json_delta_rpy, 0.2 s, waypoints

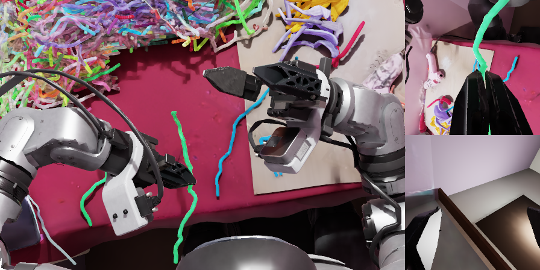R 253 7 332, 21 73 65, -18 -63 76, 78. L 156 93 168, -34 -62 -70, -19 78 -60, 3. Camera 130 -20 940, 11 11 -99, -10 -99 -12

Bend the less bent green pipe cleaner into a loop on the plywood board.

{"right": {"position": {"x": -7.0, "y": 18.8, "z": -19.4}, "rotation": {"roll": -6.7, "pitch": -2.7, "yaw": 0.2}, "grip": 1.00}, "left": {"position": {"x": 5.5, "y": -0.4, "z": 30.9}, "rotation": {"roll": -6.5, "pitch": 10.0, "yaw": 12.0}, "grip": 0.00}}
